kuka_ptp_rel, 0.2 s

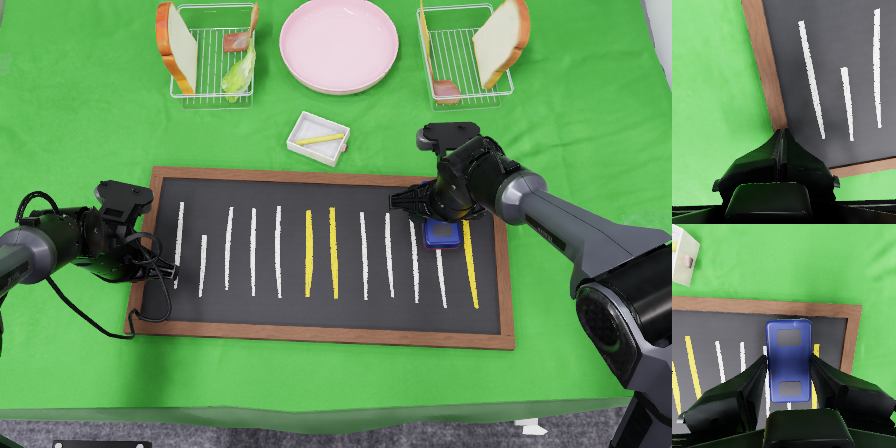R joints 26 114 -71 -11 42 31, 376 -158 57, 21 0 -98, 2 -100 1, 51. L joints 0 103 -44 -5 28 15, 300 289 28, 15 -3 -99, -24 -97 0, 0. Camera 13 6 871, 39 -1 -92, -1 -100 1

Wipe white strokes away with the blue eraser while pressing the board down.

R: PTP_REL {A1 -0.50, A2 1.70, A3 1.51, A4 -0.35, A5 -3.48, A6 1.35}
R: GRIP(11.0)
